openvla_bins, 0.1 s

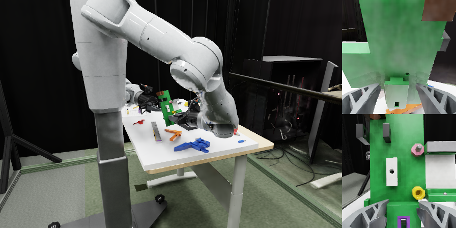R 12 13 980, -71 -10 70, 70 -23 68, 36. L -26 -17 1007, 71 34 -62, -70 22 -68, 41. Camera 422, 0 -95 -32

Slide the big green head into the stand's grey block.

128 123 127 128 128 128 0 121 128 136 132 120 133 131
